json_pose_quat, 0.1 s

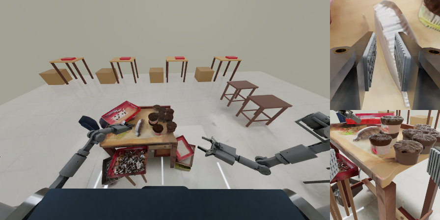R 396 -243 159, 56 81 -14, 82 -57 0, 78. L 596 297 94, 71 -39 -59, -45 -89 5, 17. Base. Camera 58 2 745, 75 0 -66, 0 -100 0
{"right": {"position": [0.396, -0.243, 0.159], "rotation": [0.304, -0.668, -0.351, -0.582], "gripper": 0.078}, "left": {"position": [0.596, 0.297, 0.094], "rotation": [0.125, 0.870, -0.197, 0.435], "gripper": 0.017}, "base": [0.000, 0.000, 0.000]}

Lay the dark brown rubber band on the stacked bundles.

{"right": {"rotation": [0.304, -0.667, -0.351, -0.583], "gripper": 0.081}, "left": {"position": [0.580, 0.341, 0.078], "rotation": [0.101, 0.865, -0.131, 0.474], "gripper": 0.019}, "base": [0.000, 0.000, 0.001]}
